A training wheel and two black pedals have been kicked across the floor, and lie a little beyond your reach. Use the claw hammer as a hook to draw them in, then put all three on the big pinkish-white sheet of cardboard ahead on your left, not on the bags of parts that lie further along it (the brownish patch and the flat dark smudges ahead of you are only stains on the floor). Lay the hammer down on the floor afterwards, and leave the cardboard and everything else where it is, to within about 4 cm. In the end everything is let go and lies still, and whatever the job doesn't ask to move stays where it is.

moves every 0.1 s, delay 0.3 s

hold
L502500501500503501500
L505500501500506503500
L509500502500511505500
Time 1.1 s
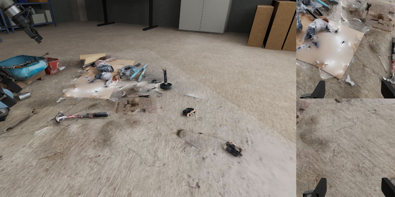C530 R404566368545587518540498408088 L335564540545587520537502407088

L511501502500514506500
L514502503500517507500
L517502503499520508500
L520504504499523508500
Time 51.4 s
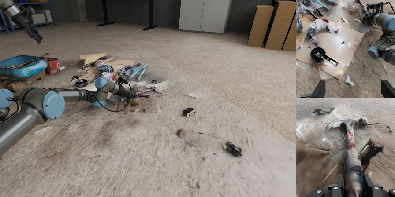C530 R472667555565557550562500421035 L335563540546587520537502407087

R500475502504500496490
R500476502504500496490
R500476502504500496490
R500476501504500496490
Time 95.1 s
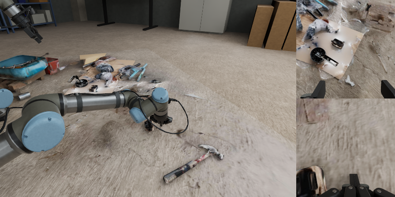C530 R519665465510589545598500479001 L335564540546587520537502407087

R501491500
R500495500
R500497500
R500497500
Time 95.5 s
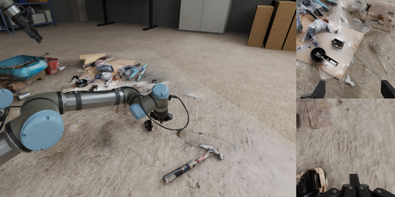C530 R519661465510588546598500479001 L335564540546587520537502407087

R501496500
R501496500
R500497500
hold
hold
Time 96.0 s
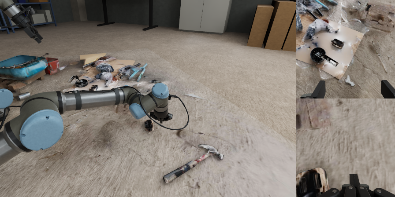C530 R519661465510588546598500479001 L335564540546587520537502407087

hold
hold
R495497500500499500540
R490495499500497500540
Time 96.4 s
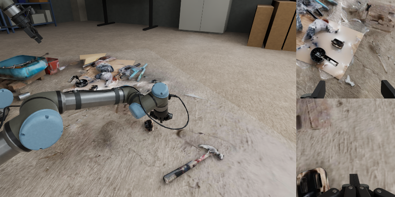C530 R519660465510588546598500479001 L335564540546587520537502407087

R486493498500495500540
R486494499500494500540
R485494499500494500540
R484496499500495500540
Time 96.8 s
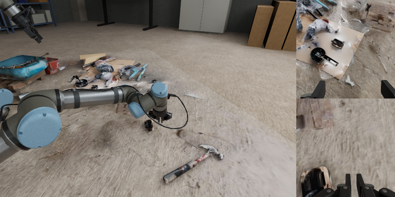C530 R516659465509588546598500482025 L335564540546587520537502407087

R484497498500494500540
R484497498500494500528
R484499498500493500517
R483501498500493500505
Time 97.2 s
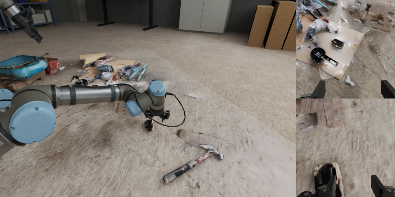C530 R511657464506588546599500488071 L335564540546587520537502407087

R484504499500493500500
R484505499500493500500
R486507499500493500500
R487509499500493500500
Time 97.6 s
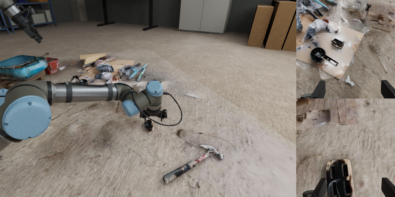C530 R505657463501588547600500497088 L335564540546587520537502407087

R492511500500495500500
R495513502
R498514503500499500491
R497518503500499501491
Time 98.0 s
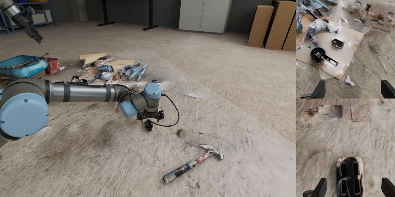C530 R501660463498589546600500505088 L335564540546587520537502407087

R498514502500500501491
R499512502
R499511502
R499512502
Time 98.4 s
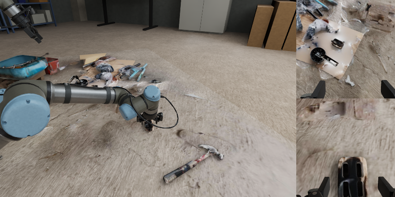C530 R501664464497588547600500506079 L335564540546587520537502407087

R499509502
R499508501
R499505500
R499505500500500500460
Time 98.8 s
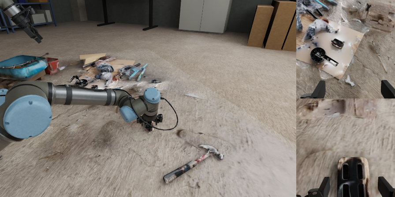C530 R501666464497588547600500506079 L335564540546587520537502407087

R499505500500500500460
R499504500500500500460
R499502500500500501460
R499501499499500501460
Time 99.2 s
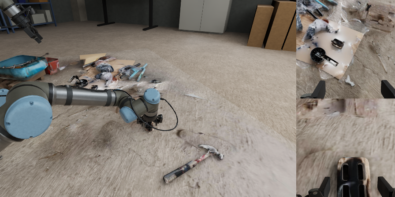C530 R501667465498588547600500506063 L335564540546587520537502407087

R499500499499500501460
R500495499500500500460
R500489500
R500484500
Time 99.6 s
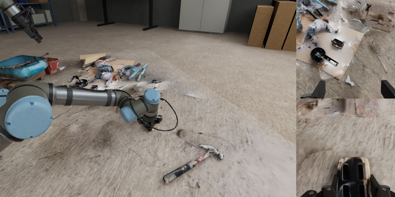C530 R500667465497588547600500506051 L335564540546587520537502407087

R501481500
R501483500
R501486500
R501491500
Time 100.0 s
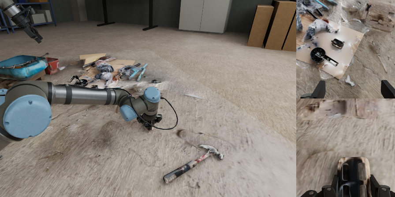C530 R500664465497588547600501506051 L335564540546587520537502407087

R501494500
R501495500
R501496500
R501496500
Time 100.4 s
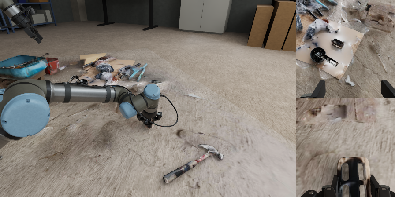C530 R500661465497588547600501506051 L335564540546587520537502407087

R501498500
hold
hold
hold
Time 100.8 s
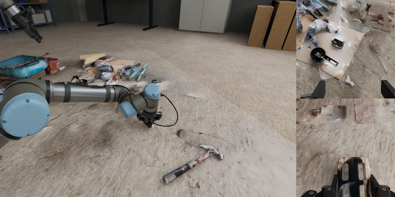C530 R500660465497588547600500506051 L335564540546587520537502407087

hold
R497500508
R487500531499500500490
R471502565498502500490
R452505597497503500490
R433508618497504500490
R416506631497505500490
R440506586498504500490
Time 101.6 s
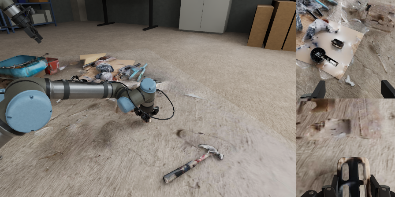C530 R492660484498589546600500504051 L335564540546587520537502407087

R431505586499504500490
R414505595500504500490
R423502585500504500490
R423504573501504500490
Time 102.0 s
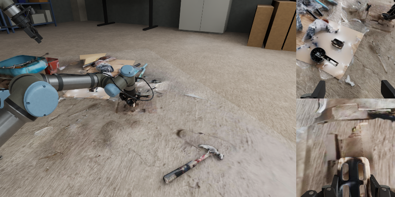C530 R470660519501590544600499499051 L335564540546587520537502407087

R416503572501504500490
R390502588502504501490
R412503564502504501490
R443504537501503501490
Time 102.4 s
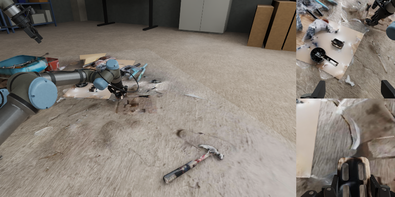C530 R436659554504589545600499494051 L335564540546587520537502407087

R474504516
R494505503
R499506499
R500506499
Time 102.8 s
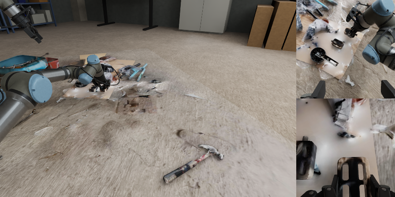C530 R412659571505588547600500490051 L335564540546587520537502407087

R500505499
R500504500
R500502500
hold
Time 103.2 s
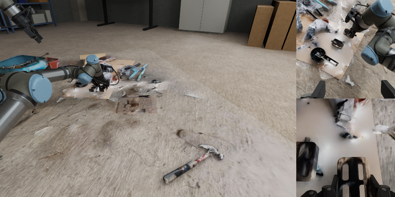C530 R412660571504588547599500490051 L335564540546587520537502407087

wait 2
R500506500
R500512500
R500514500
R500512500
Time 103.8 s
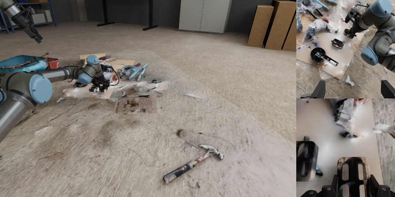C530 R412660571504589546599500490051 L335564540546587520537502407087

R500509500
R500507500
R500505500500500500537
R500504500500500500537
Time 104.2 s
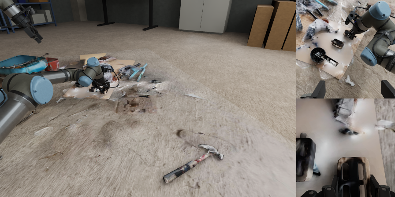C530 R412665571504589546599500490051 L335564540546587520537502407087

R500503500500500500537
R500501500501500500530
R500500499500500500519
R499498499500500500507
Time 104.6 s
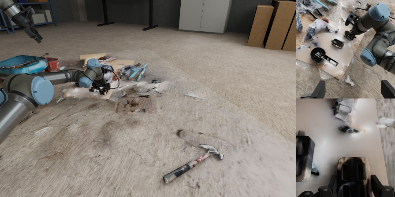C530 R412666571504589546599500490070 L335564540546587520537502407087

R500489499
R500485498
R500482497
R499483496
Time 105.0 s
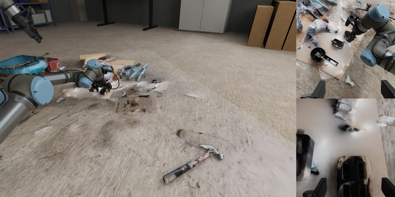C530 R412666571504589546599500490088 L335564540546587520537502407087

R500483496
R500483496
R500482498
R500482499
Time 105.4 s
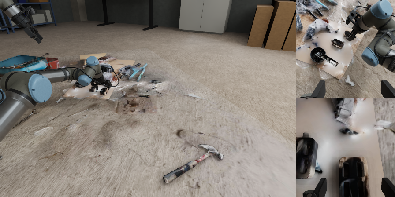C530 R412661570504589546599500490088 L335564540546587520537502407087

R500482500
R500481500
R500484500
R500487500
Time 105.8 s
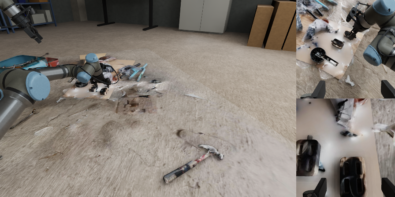C530 R412655569504589546599500490088 L335564540546587520537502407087

R501492501
R501494501
R501496501
hold
